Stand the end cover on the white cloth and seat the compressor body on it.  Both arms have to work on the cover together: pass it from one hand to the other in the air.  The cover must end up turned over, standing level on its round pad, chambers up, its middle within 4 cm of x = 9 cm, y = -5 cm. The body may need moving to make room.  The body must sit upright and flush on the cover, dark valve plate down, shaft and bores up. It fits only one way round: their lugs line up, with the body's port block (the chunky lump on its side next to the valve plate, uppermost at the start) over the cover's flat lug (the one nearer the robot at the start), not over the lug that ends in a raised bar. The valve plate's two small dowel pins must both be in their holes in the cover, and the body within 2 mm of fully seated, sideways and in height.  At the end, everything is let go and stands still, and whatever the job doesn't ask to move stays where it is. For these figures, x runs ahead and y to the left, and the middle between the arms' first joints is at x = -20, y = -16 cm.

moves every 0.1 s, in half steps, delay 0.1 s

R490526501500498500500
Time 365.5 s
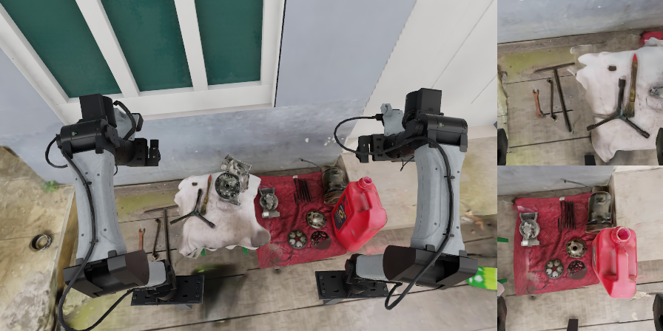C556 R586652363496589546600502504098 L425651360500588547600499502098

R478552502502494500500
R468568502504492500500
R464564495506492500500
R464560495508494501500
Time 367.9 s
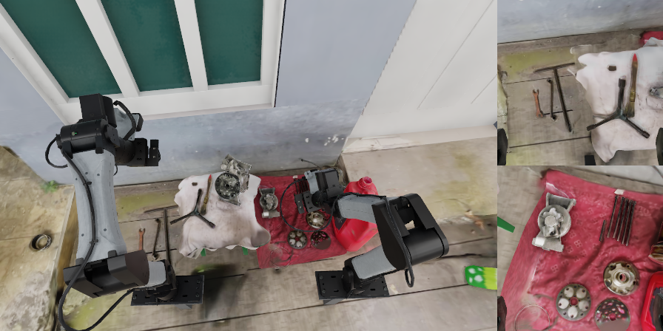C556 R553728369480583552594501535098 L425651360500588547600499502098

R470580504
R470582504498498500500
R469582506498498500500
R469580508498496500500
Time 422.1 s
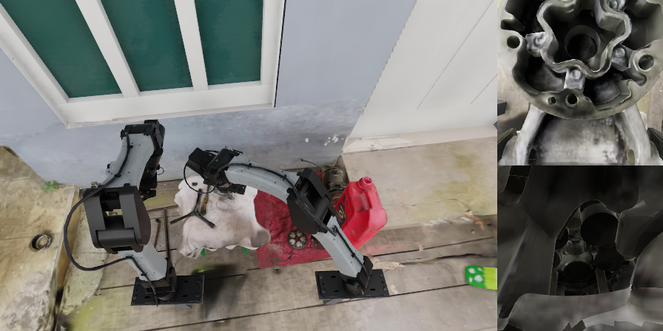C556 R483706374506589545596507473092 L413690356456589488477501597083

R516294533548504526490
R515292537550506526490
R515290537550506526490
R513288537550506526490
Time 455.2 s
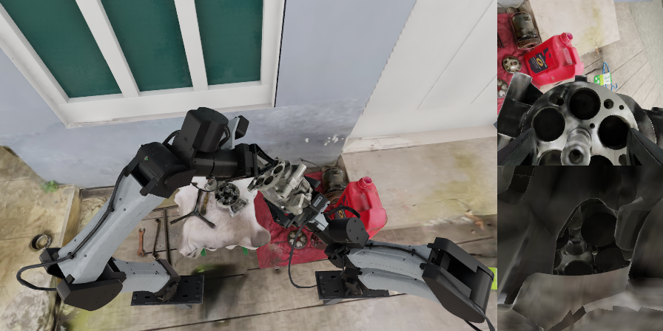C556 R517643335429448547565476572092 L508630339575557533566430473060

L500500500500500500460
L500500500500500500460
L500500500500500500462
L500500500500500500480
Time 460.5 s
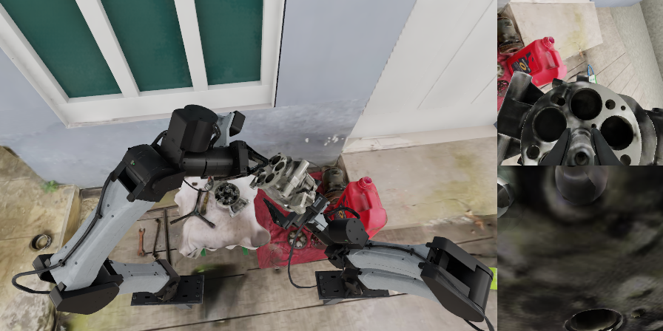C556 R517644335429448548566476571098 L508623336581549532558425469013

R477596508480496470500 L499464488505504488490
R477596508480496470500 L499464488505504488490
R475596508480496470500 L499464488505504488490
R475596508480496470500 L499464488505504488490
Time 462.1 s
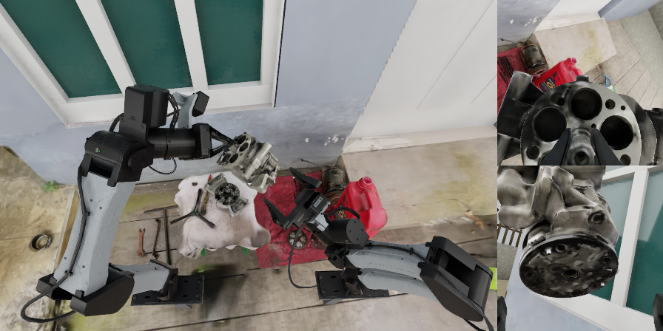C556 R517644335429448548566476571098 L488619347576550541564436458013

R477596508480496470500 L493634548495510546490
R477594508480496470500 L497634544489508541490
R477594508480496470500 L492644550491506545490
R477594508480496470500 L490648551494508550490
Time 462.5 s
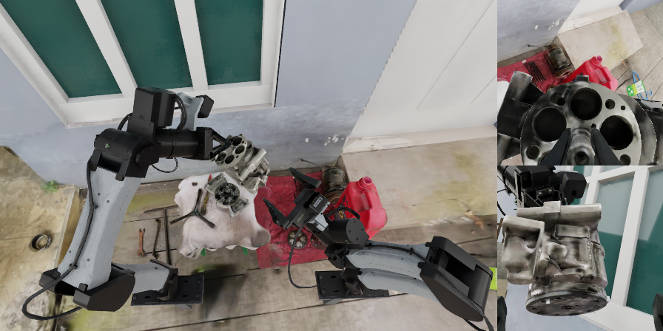C556 R517644335429448548566476571098 L486627352568558545573450454013

R477594508480496470500 L495632540493510544490
R477594508480496470500 L491638539495510548490
R479578507484496475500 L489642539496510552490
R486550503489496483500 L490630531495508546490
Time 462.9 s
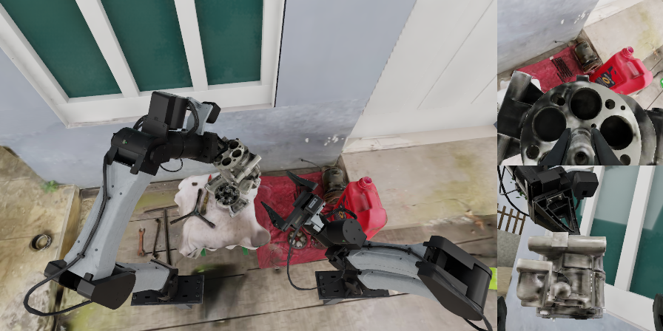C556 R516652336425456550564475573098 L484637358558566548580465451013

R492524499495498492500 L484640531494506550490
R494518500496498494500 L480648533496506552490
R496516500496500496500 L478654528498506552490
R496516502496500496500 L475650518496504550490
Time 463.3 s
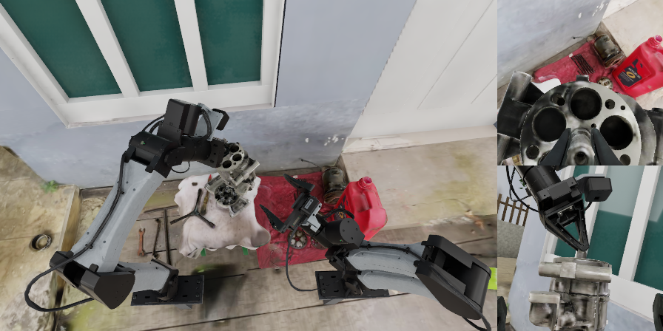C556 R515654336424459550562474574098 L484647363549570551583479448013

R498518502496500494500 L471632508495504546490
R498516502496500494500 L472614500493504540490
R498516502 L474598498495504536490
R498512500 L476592496498504532490
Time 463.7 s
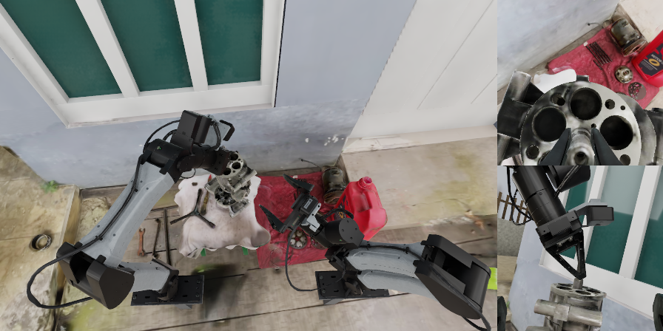C556 R515655337423461551562474574098 L483659365542575551584488448013

R498510498 L474588494496502532490
R498510498 L469586490496502532490
R500510500 L467580488496502532490
R500510500 L467576490498502532490
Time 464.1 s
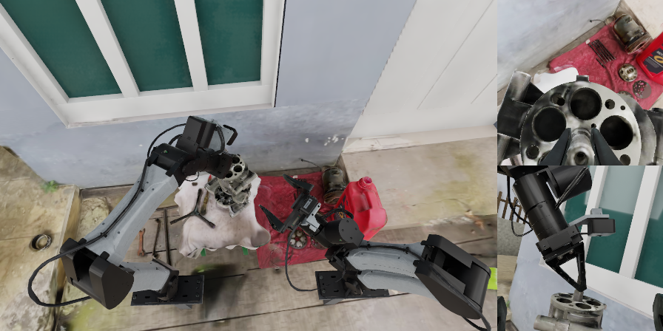C556 R514655337423461551562474574098 L484665366541576551584490447013

R500510500 L467570490498502532490
R500510500 L467570490500502530490
R500510500 L467564490498502530490
R498510498 L465560487498502530490
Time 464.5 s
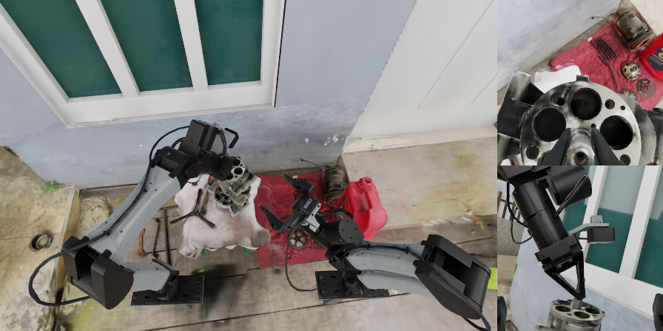C556 R514655337423461551562474574098 L485668366540576551584491447013

R498510498 L463554485498502530490
R500510500 L465554485498502528490
R500510500 L465554485498500528490
R500510500 L465554485496500528490
R500510500 L465552487498500528490
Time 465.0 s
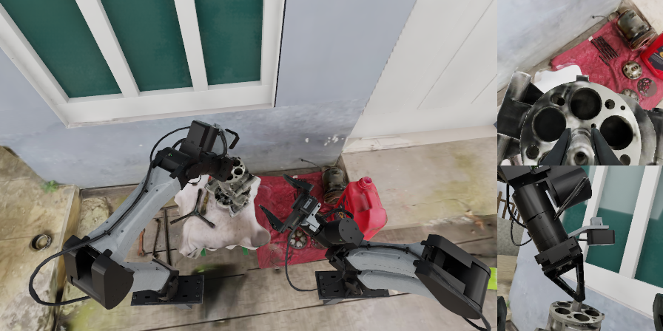C556 R514655337423461551562474574098 L485668366540576551584492447013

R500510500 L463552487498500528490
R498510498 L463552487498502528490
R498510498 L463550487498502528490
R500510500 L463552487498500528490
R500510500 L463552487498500528490
R500510500 L463552487498500528490
R500510500 L465552487498500528490
R500510500 L463552487498500528490
R498510498 L467546490498500526490
R498510498 L469540492498500524490
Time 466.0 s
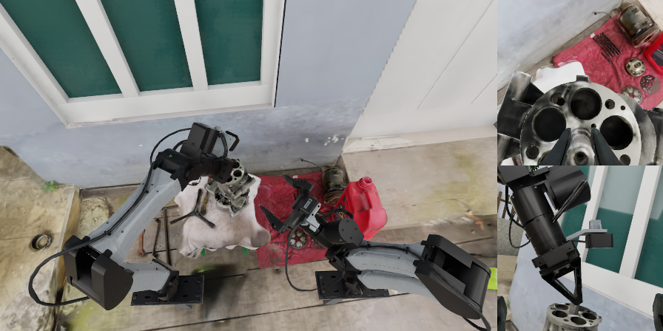C556 R514655337423461551562474574098 L484670365538577551584494447013

R500510500 L471538492498500522490
R500510500 L471538490498500522490
R500510500 L471538490498500522490
R500510500 L471538490498500522490
R500510500 L471538490498500522490
R500510498 L471538492498500522490
R498510498 L472534494497500520490
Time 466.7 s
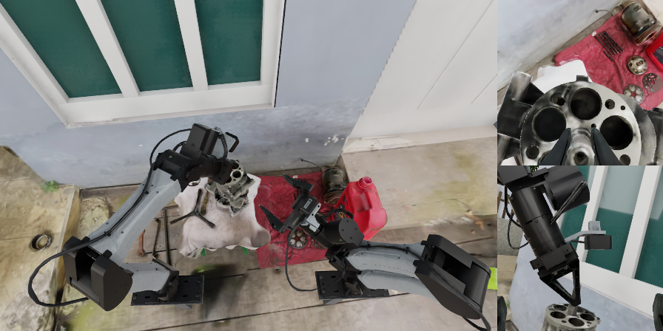C556 R514655337423461551562474574098 L483671365537578551584495446013

R498510498 L478524498499500516490
R500510500 L484514501499498512490
R500510500 L486514501499498510490
R498512502496498498500 L486512501499498510490
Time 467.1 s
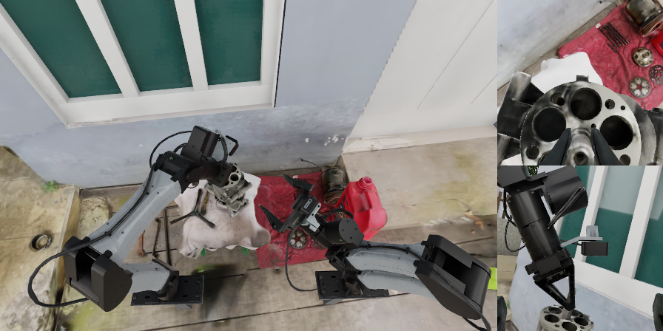C556 R515655336423461551562474574098 L482673364534580550584498445013

R492516505492494495500 L486514501499498510490
R481524513484488495500 L486512503499498510490
R470534522474480494500 L486514501499498510490
R459540533464474493500 L486512501499498510490
R455536539454468497500 L486514501499498510490
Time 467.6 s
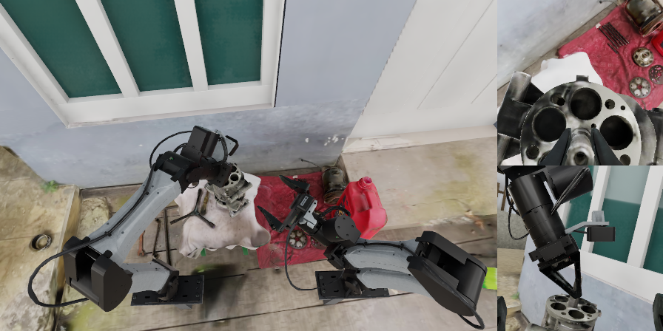C556 R512660339420468550558478579098 L482673364534580550584498445013

R453538541446462498500 L486512501499498510490
R457544543436458501500 L486514501499498510490
R461554545426456503500 L486512501499498510490
R469562546415456504500 L486512501499498510490
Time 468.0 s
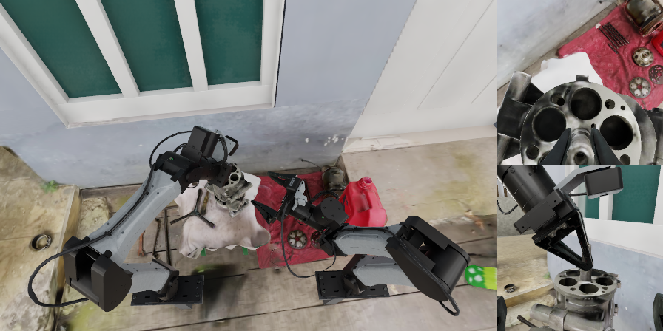C556 R507669348412484545546501589098 L482673364534580550584498445013

R477566546407458505500 L486512503499498510490
R489566543403460507500 L486512501499498510490
R499564540401462509500 L486512501499498510490
R508560535399466511500 L486512503499498510490
